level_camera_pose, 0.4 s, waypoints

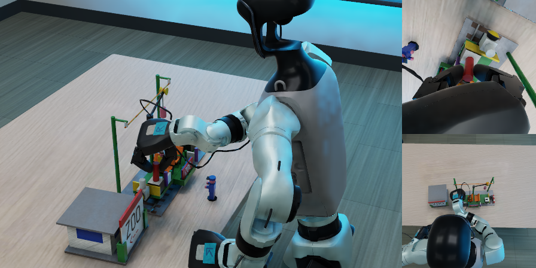R -105 760 1172, 0 97 23, -100 2 -9, 13, tips -10 71 124, -9 92 122, -47 42 56. L 49 800 939, 40 57 72, -87 0 49, 30, tips 11 60 126, 12 98 130, 46 40 54. Camera 861, 0 50 87, 100 0 0
R474690543500597523400502491013t500500500i500500500m500500500 L512700485540557572413500549030t500500500i500500500m500500500

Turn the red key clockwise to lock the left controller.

R474690543505597523400503508000 L512700485540557572413500549036i500499500
